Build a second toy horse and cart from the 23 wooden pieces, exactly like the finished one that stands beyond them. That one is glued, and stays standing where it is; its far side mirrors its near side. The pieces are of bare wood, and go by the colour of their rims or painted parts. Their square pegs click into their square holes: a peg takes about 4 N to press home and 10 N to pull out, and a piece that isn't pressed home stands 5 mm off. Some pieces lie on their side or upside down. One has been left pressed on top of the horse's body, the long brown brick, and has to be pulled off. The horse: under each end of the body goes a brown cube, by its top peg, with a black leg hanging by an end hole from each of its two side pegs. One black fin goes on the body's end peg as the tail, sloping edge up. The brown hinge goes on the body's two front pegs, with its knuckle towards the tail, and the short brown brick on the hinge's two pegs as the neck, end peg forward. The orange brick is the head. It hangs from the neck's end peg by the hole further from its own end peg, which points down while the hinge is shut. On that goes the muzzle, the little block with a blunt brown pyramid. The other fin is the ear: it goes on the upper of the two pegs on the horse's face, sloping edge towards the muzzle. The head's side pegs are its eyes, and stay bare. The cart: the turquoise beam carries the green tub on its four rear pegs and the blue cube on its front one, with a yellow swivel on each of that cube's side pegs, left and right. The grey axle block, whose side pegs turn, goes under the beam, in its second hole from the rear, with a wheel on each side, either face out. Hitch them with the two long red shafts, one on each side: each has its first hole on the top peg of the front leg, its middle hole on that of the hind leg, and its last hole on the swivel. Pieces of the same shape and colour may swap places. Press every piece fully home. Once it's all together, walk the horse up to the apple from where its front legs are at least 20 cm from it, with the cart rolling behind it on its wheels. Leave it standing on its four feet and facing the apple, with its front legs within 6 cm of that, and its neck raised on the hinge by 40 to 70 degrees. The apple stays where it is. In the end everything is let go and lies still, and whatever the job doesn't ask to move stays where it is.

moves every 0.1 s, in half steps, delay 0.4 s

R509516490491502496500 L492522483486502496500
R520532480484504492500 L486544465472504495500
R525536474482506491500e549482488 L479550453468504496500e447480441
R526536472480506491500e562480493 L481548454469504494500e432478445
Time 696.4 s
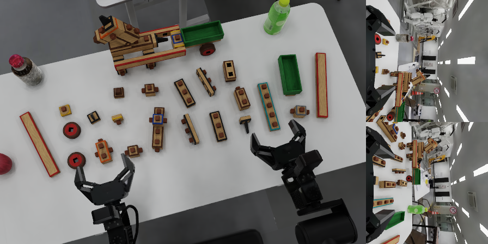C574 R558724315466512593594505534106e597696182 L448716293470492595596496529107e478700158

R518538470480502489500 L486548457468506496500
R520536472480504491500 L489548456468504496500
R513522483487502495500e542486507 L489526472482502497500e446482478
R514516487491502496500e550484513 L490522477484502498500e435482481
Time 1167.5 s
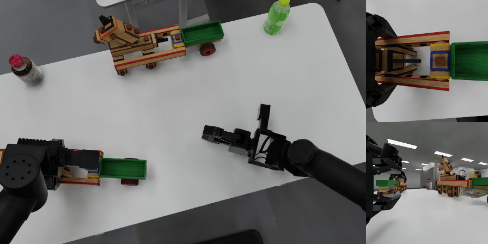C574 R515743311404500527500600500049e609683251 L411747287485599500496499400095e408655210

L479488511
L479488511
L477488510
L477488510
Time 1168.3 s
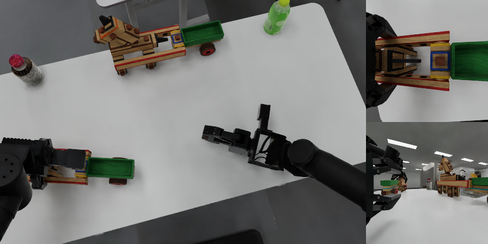C574 R515743311404500527500600500049e609683251 L403747287486599500496499400095e408655210

L493496511
L494496509
L494496507
L494496507
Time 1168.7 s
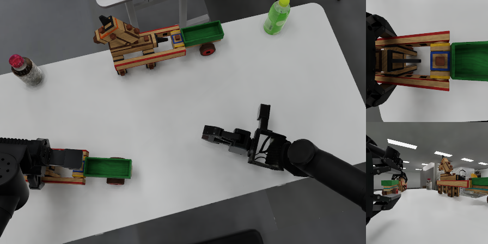C574 R515743311404500527500600500049e609683251 L402747287485599500496499400095e408655210

L494496507
L494496507
L494496507
L494496507
L494496507
L494496507
L494496507
L494496507
L494496507
L494496507
L497498503502500501514
L499498502500500500512
L501474502500500500510
L503448505
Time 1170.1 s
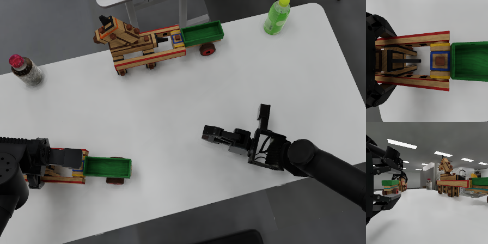C574 R515743311404500527500600500049e609683251 L401747288486599500496499400095e408655210

L506424510
L510414509
L485406511503500497460
L456404511504500493460
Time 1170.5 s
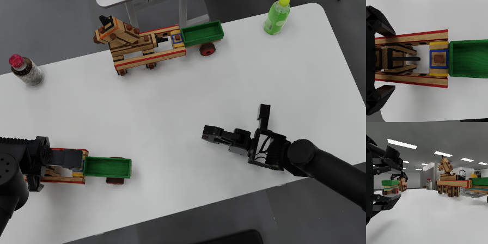C574 R515743311404500527500600500049e609683251 L402744287486599499496498400107e407654209

L429404512504498491460
L421410510503498488471
L416412511504498486484
L415414511504498486493
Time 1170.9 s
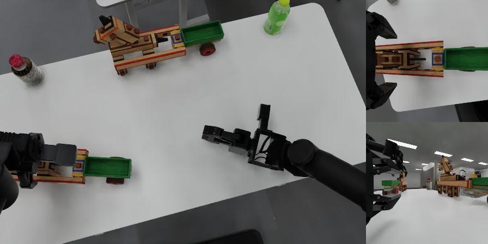C574 R515743311404500527500600500049e609683251 L400728287489599499495498400079e404648206

L446444511502498494500
L481476510
L502492507
L499492504
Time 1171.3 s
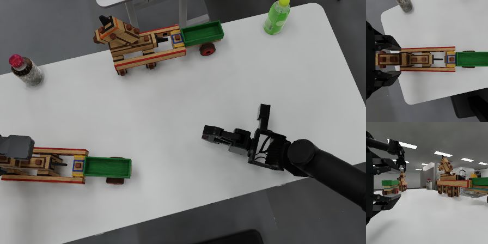C574 R515743311404500527500600500049e609683251 L387714287499600499495499400051e403643205

L497494503
L497494503
L499496502
L499496502
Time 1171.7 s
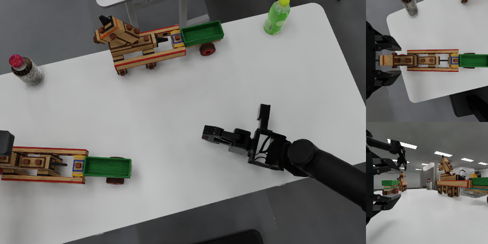C574 R515743311404500527500600500049e609683251 L383710288500600499496499400050e403641208

hold
hold
hold
hold
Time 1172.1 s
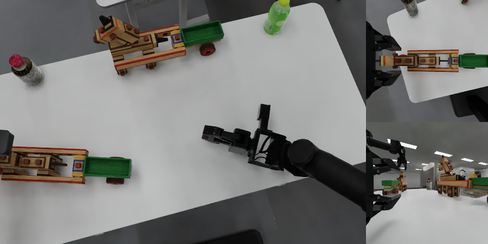C574 R515743311404500527500600500049e609683251 L383709289500600499495499400050e403641208

L500520500
L500536500
L501542496
L501536496
L501528496
L501524496
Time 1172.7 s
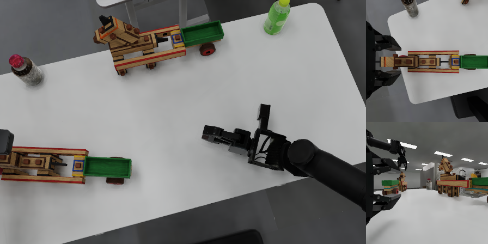C574 R515743311404500527500600500049e609683251 L383712289500600500496500400050e404642208

L499522496
L501518498
L501518498
L501518498
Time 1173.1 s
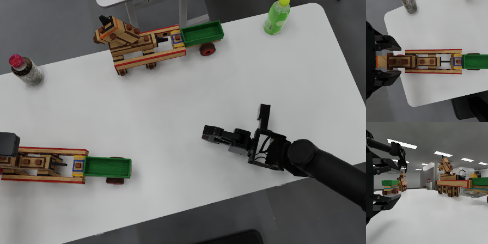C574 R515743311404500527500600500049e609683251 L383717289500600500496500400050e404644209

L501518496
L501512496500500500460
L501508498500500500460
L501504498500500500462
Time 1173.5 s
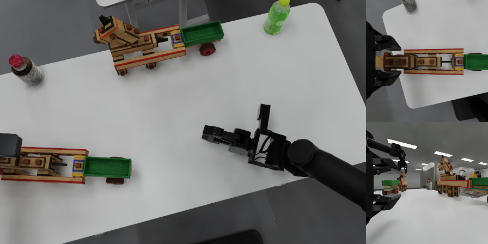C574 R515743311404500527500600500049e609683251 L382719289500600500496500400050e405644210

L501504498500500500469
L501504498500500500469
L501504498500500500469
L501504498
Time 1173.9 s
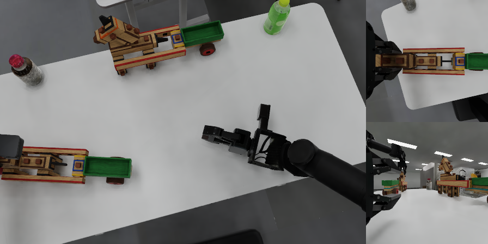C574 R515743311404500527500600500049e609683251 L383721289500600500495500400031e405645210

L501504498
L501504498
L501504498
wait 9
L502500499501500513490
L504496499501500527490
L509494498502500533490
L509494498502502533490
L511494497500502531490
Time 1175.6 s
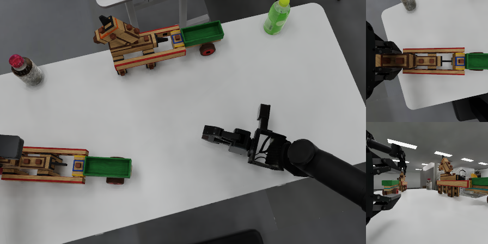C574 R515743311404500527500600500049e609683251 L382721289498600500496500400032e405645209

L511494497500502531490
L511494497500502531490
L513496497500500531490
L513496497500500531490
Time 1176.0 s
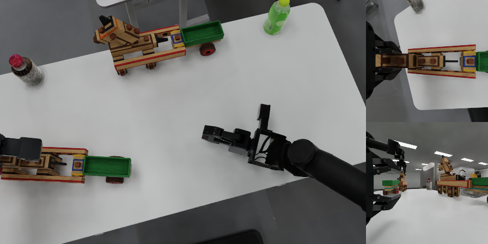C574 R515743311404500527500600500049e609683251 L383719289472596501496500400031e403644205

L515496498502502532490
L515498498502502532490
L516498500500502531490
L516500500500500531490
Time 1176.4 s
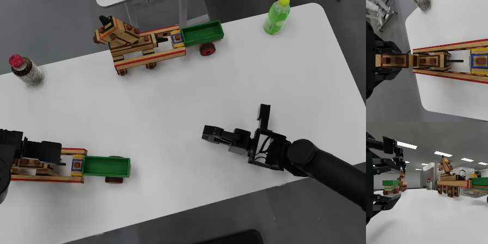C574 R515743311404500527500600500049e609683251 L385717289449586502496500400031e403646205

L515500500500500531490
L515500500500502531490
L515502500500500533490
L509504498499500518490
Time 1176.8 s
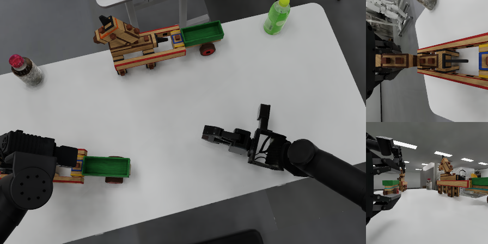C574 R515743311404500527500600500049e609683251 L386716288432573503496501400031e405649208

L504504499
L501502496
L503502497
L502502499
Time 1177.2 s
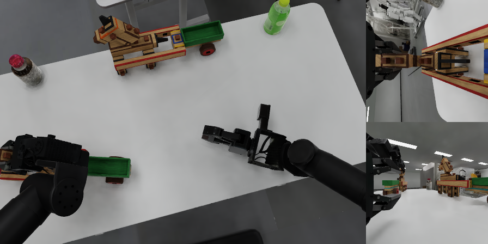C574 R515743311404500527500600500049e609683251 L389716289417555504495500400031e409653213

L502502499
hold
hold
hold
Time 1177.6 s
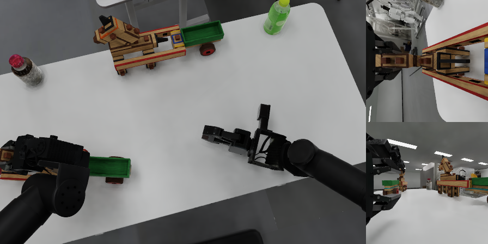C574 R515743311404500527500600500049e609683251 L389716288417556504495500400031e409653213

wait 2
L500500500500500500519
L500498500500500500519
L518486501500500500516
L533470500502500501505
L548456506
L552448505
L562430508505502503500e534348600
L562408510504502507500e549342597
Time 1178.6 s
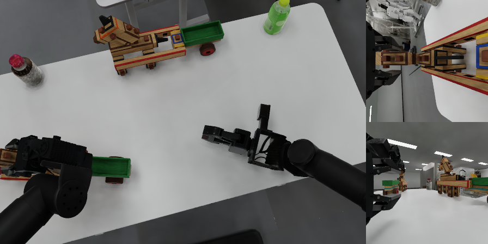C574 R515743311404500527500600500049e609683251 L392715287417556503496498400049e409651215

L530424512506502510500e535398555
L500458515506504508500
L493490504
L497492505
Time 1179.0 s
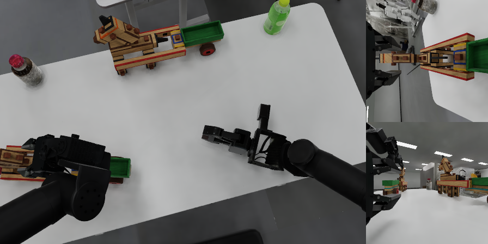C574 R515743311404500527500600500049e609683251 L406708286419559502497498400049e412638225

L496492507
L497494505
L498494506
L499496504
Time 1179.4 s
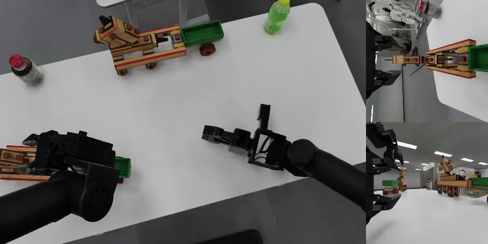C574 R515743311404500527500600500049e609683251 L408701287417556504495499400049e416627231

L499498504
hold
hold
hold
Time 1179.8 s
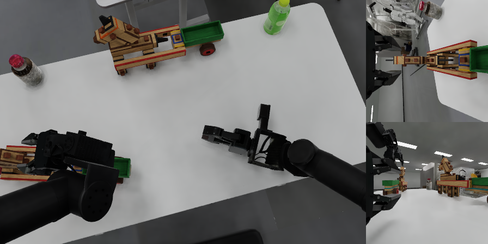C574 R515743311404500527500600500049e609683251 L408701287417555504495500400049e416627231

hold
hold
hold
hold
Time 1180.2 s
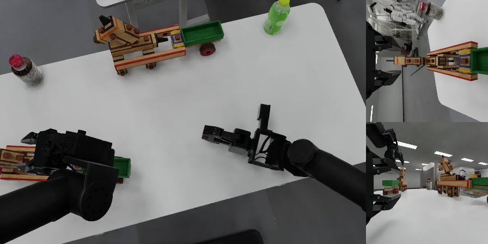C574 R515743311404500527500600500049e609683251 L407701288417555504495500400049e416627231

hold
hold
hold
hold
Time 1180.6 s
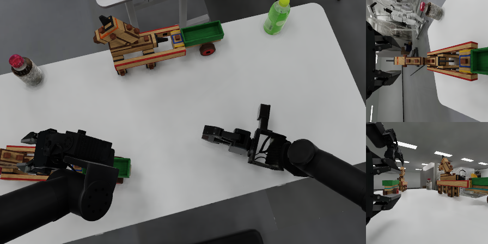C574 R515743311404500527500600500049e609683251 L407701288417555504495500400049e416627231

hold
hold
hold
hold
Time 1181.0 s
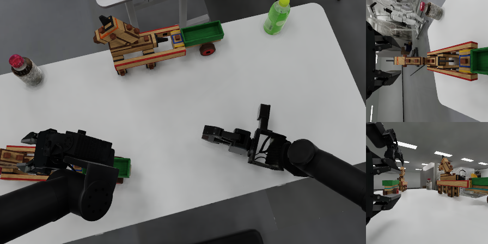C574 R515743311404500527500600500049e609683251 L407701288417555504495500400049e416627231

done
